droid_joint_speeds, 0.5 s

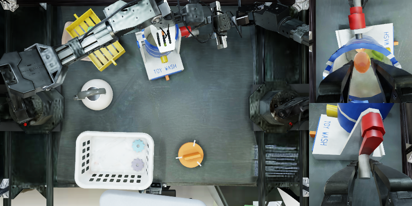R joints -64 12 34 82 55 -142, 268 -131 107, -10 86 -50, 95 24 22, 17. L joints 26 32 -38 0 83 14, 240 -22 193, 9 -20 -97, -98 -20 -5, 28. Camera 8 16 870, 1 -1 -100, 0 -100 1

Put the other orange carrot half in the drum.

[0.00, 0.00, 0.00, 0.00, 0.00, 0.00, 1.00, 0.00, 0.00, 0.00, -0.01, 0.01, 0.01, 1.00]
